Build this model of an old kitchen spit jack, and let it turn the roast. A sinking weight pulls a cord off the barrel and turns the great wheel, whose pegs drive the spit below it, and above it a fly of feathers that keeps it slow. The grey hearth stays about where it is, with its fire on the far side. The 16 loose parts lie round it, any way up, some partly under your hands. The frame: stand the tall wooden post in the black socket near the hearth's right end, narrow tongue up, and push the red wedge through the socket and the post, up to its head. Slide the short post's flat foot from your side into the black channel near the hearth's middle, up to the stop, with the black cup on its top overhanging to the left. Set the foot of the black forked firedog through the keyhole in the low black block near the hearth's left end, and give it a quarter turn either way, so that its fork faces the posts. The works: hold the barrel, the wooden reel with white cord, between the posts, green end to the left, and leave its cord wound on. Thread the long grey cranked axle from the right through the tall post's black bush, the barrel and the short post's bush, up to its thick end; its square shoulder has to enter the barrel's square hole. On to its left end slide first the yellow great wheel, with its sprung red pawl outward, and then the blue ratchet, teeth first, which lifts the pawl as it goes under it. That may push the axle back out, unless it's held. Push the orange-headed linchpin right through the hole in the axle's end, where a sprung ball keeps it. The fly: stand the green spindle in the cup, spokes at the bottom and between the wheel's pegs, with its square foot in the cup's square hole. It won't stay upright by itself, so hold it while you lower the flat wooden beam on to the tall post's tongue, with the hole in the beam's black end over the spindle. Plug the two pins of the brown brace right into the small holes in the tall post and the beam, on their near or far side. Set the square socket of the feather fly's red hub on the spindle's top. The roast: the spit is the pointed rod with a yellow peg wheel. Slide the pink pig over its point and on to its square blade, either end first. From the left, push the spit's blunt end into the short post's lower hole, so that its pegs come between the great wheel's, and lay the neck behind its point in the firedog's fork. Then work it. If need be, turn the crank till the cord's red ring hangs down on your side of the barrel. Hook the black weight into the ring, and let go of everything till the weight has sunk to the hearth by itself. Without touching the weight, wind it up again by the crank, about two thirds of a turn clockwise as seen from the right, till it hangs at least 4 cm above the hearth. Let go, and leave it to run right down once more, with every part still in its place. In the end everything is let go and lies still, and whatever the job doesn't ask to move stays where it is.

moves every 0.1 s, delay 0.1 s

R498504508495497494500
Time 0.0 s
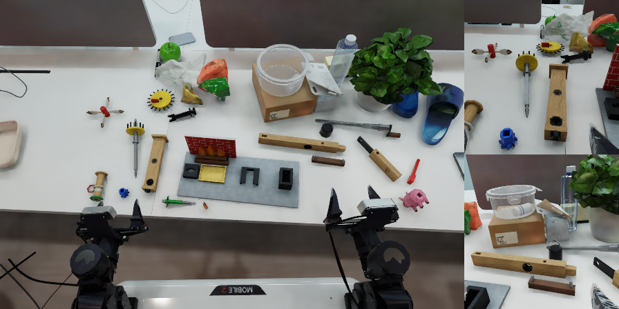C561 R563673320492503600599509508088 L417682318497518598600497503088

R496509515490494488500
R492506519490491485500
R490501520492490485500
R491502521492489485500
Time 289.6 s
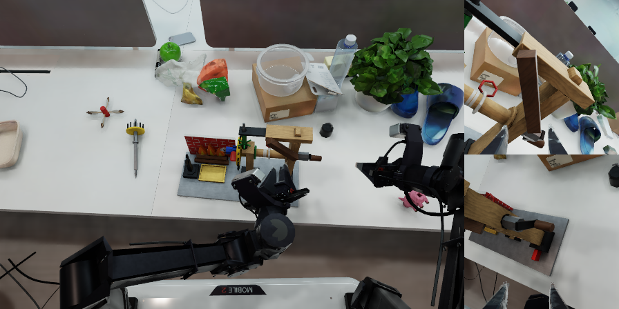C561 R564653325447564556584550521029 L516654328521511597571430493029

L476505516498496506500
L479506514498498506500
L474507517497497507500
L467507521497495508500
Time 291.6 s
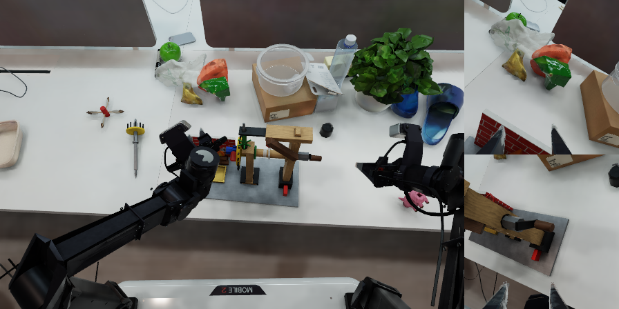C561 R564653325447564556584550521029 L465664358487531594587459525033

L479509514495497504500
L480510513495497503500
L475511517495497504500
L468512521494495505500
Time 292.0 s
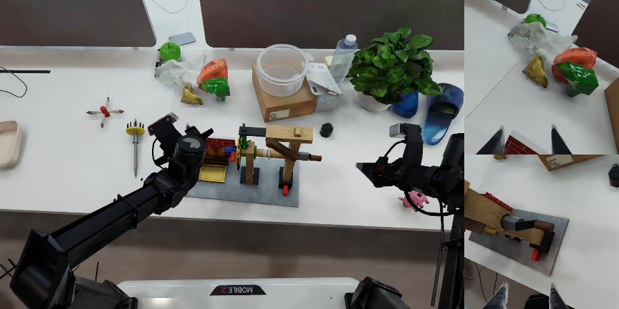C561 R564653325447564556584550521029 L456667364481536591588465532033

L479509514496497503500
L480509513495498503505
L475511517494497503505
L467513520493495504500
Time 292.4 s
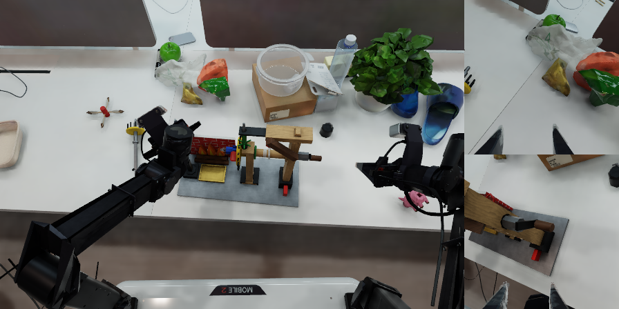C561 R564653325447564556584550521029 L446670370475540588587470538036

L478510513495497503500
L480510513495497502500
L475511517494497502500
L467514520493495503500
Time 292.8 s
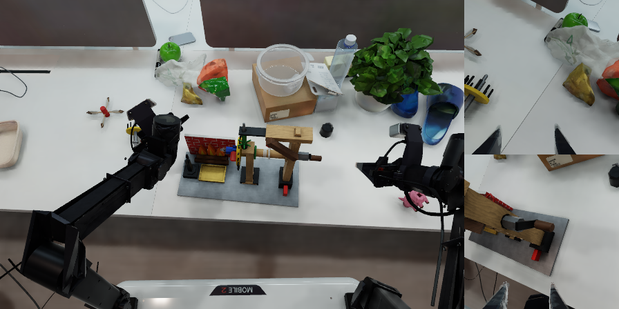C561 R564653325447564556584550521029 L437674376469545584586476544037

L478511513495497502500
L480511513495497501500
L475512516494497501500
L467514519493495502500
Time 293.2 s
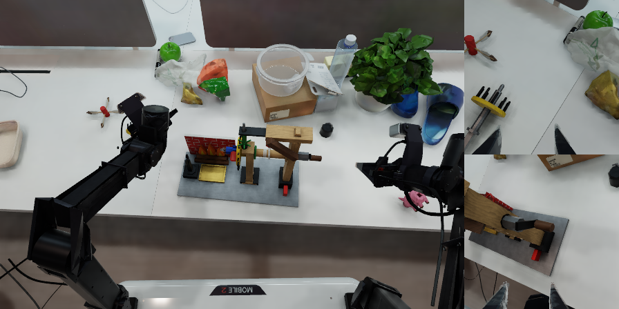C561 R564653325447564556584550521029 L427678382464550579584481550037

L477511512495497501500
L480512512495497501500
L476513516494497501500
L468516519493495501500
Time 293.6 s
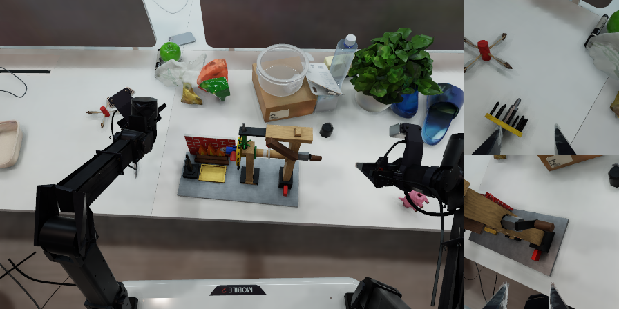C561 R564653325447564556584550521029 L417681387460554574582485555037

L476512512494496500500
L479512511494497500500
L476513515494497500500
L468517517493495500500
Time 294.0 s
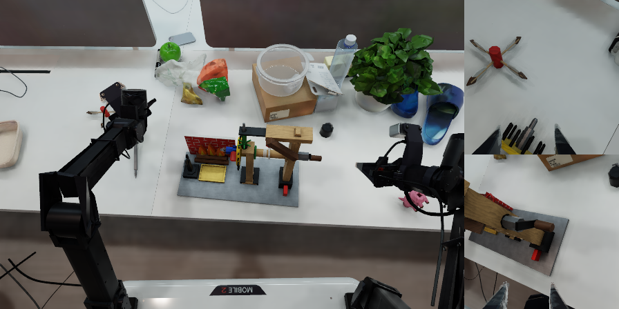C561 R564653325447564556584550521029 L408685393456559568579489560037

L476514510494496500500
L478513510494497499500
L477514515494497499500
L470517516494495499500
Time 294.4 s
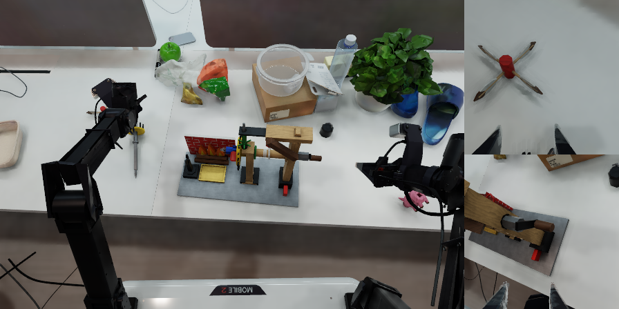C561 R564653325447564556584550521029 L399690399453563562576493564037

L476516509494496499500
L482513507495497499500
L486510508496498499500
L486511508497498499500
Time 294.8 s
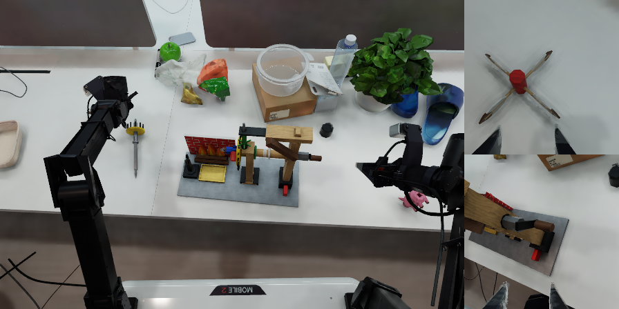C561 R564653325447564556584550521029 L391694403451567556573496568037

L486511505497498499500
L489509504497498499500
L491507503497498499500
L493506502
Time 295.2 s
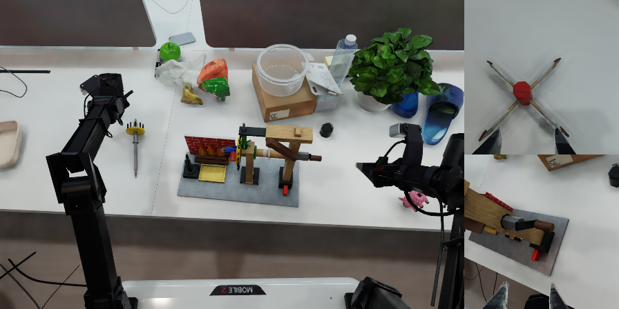C561 R564653325447564556584550521029 L386697406450569553571498570037

L492506501
L492506502498498500500
L492506503
L494506500
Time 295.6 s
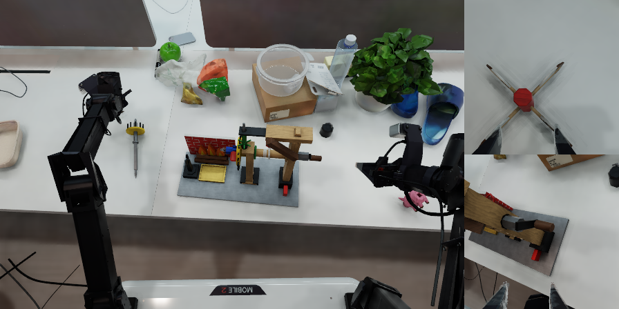C561 R564653325447564556584550521029 L384699408450570552571498571037

L496504499
L496502499
L497501499
L497502498
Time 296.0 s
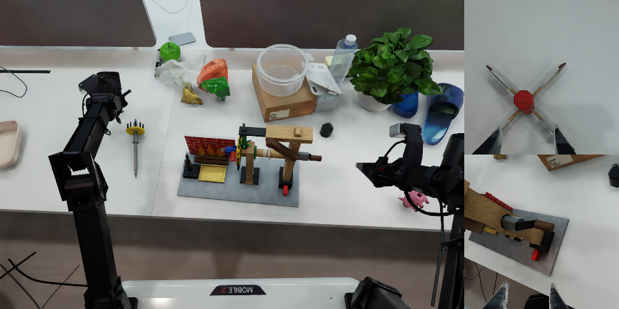C561 R564653325447564556584550521029 L383699408450570551570499571037

L497502498
L497502499
L498502499
hold
hold
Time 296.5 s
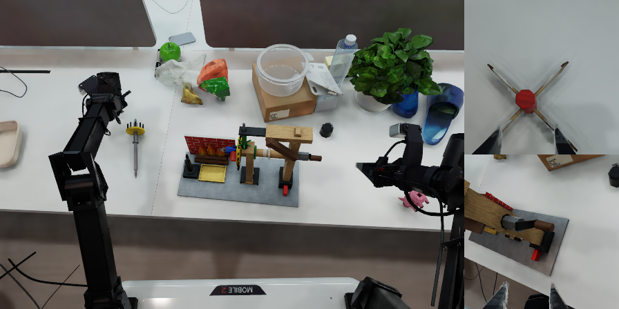C561 R564653325447564556584550521029 L383700408450570550570499571037

hold
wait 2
L494506505
L490512509
L489515509
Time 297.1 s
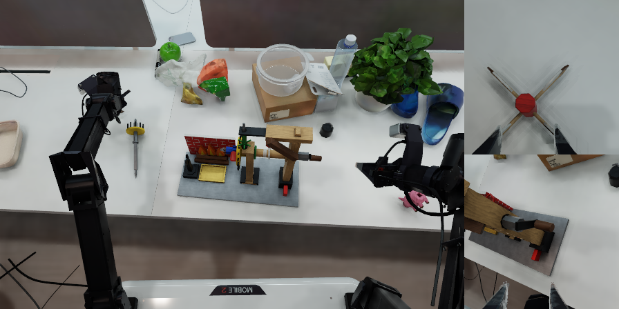C561 R564653325447564556584550521029 L382700408449570550570499571037

L491513508
L494508508
L499504506
L500504505
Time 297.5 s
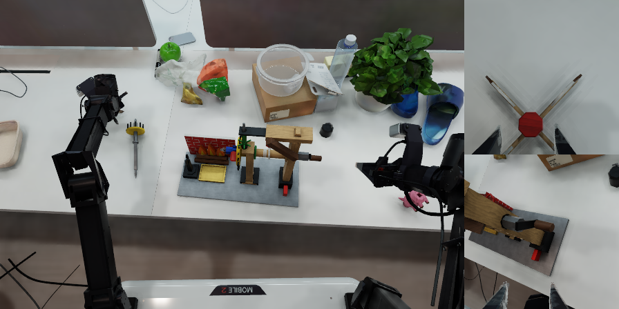C561 R564653325447564556584550521029 L377705411448570549569500573037

L499505505
L498506505
L497507505
L497506505
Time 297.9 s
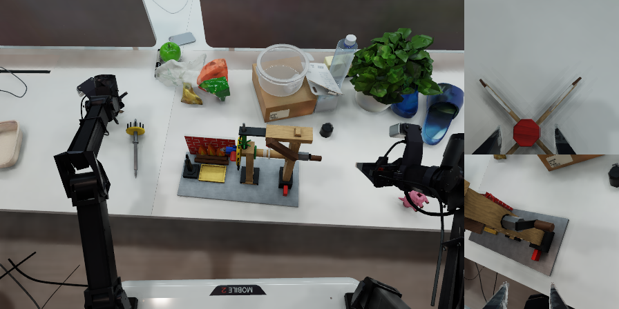C561 R564653325447564556584550521029 L376707412448570549569500572037

L498505504
L500503503500501500462
L502502502500501500462
L502501501500501500476
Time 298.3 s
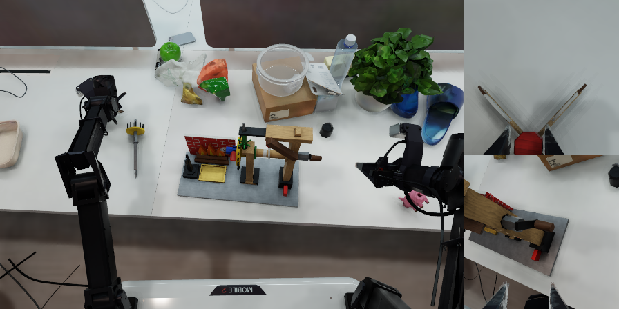C561 R564653325447564556584550521029 L375708413448570549569500572021

L502501501500501500483
L502501501500501500483
L502501501500501500483
L502501501
L502501501
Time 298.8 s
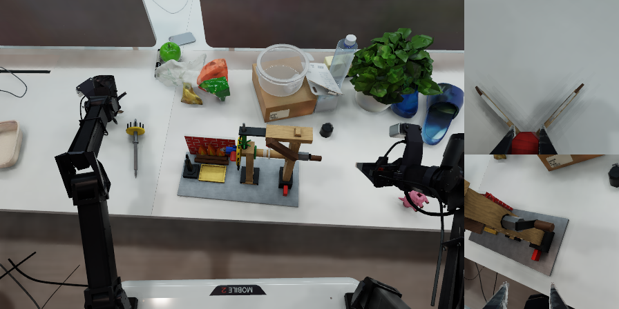C561 R564653325447564556584550521029 L375708413448570550569500572017

hold
hold
L502490494
L503478489
L504470485
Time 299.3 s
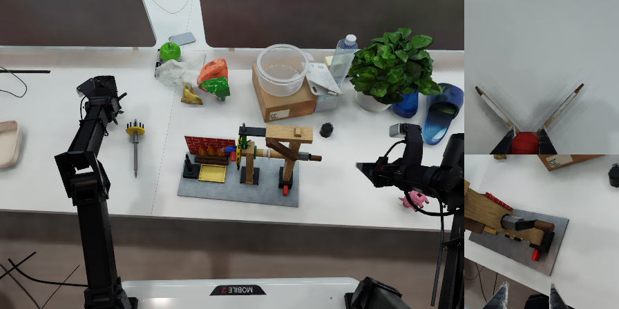C561 R564653325447564556584550521029 L376708412448570549569500572017

L504463486
L503474491
L501488495
L500497497
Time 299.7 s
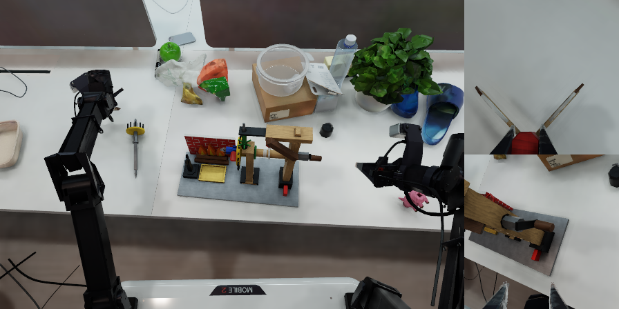C561 R564653325447564556584550521029 L377698409449569550570500572017

L500497498
L500496499
L500496499
L500496499
L500496500
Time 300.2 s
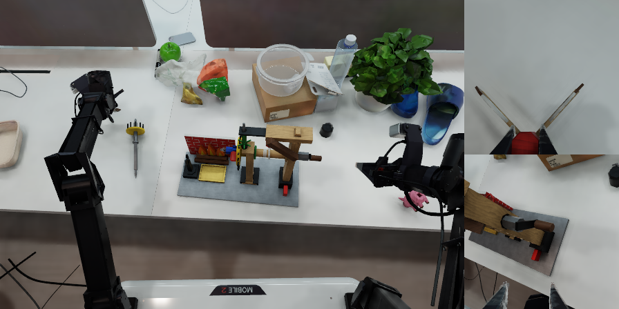C561 R564653325447564556584550521029 L377699408449570550570500572017

L500497500
hold
hold
hold
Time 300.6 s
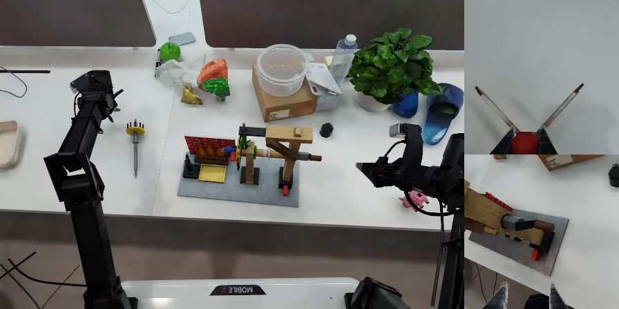C561 R564653325447564556584550521029 L377698408449570550570500572017

hold
L512492494499505499490
L524486488499509499490
L532481487499513499490
L524487494500510500490
L522490492500510500490
